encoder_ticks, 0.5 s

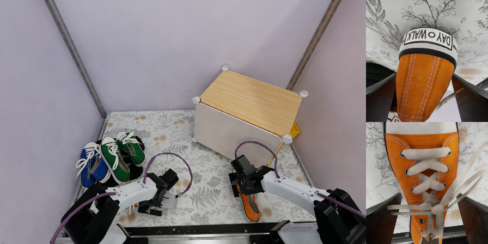R joints 29 78 38 -36 17 19, 210 -234 39, 35 -15 -92, 10 -98 20, 82. L joints -42 86 39 -46 -18 55, 188 242 34, 18 26 -95, -98 16 -15, 81. Camera -110 64 894, 66 -1 -75, -2 -100 0
2373,2935,2480,1641,2245,2264,82,1566,3021,2496,1519,1845,2676,81

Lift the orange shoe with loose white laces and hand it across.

2373,2944,2480,1644,2248,2265,83,1569,3030,2476,1525,1838,2683,71
